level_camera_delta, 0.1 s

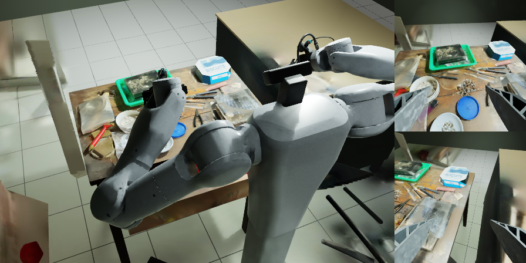R 337 766 1146, -49 61 63, 80 1 60, 78. L -114 748 966, -17 57 81, 97 -3 22, 78. Camera 984, 0 69 72, 100 0 0

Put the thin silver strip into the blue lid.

R492503501499498499460
